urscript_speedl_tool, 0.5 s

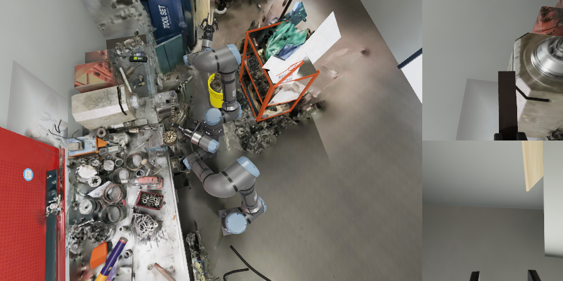R 1 1071 1321, 17 -59 79, -98 -19 7, 39. L -249 1114 477, -87 2 49, 8 99 10, 14. Camera 2312, 0 95 32, 100 0 0

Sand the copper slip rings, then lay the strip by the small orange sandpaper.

speedl(in_tool([-0.104, 0.004, 0.049, 0.14, -0.16, 0.09]), a=5) # right
rq_move(163) # right
speedl(in_tool([0.000, -0.001, 0.000, 0.00, 0.00, 0.00]), a=5) # left
rq_move(255) # left
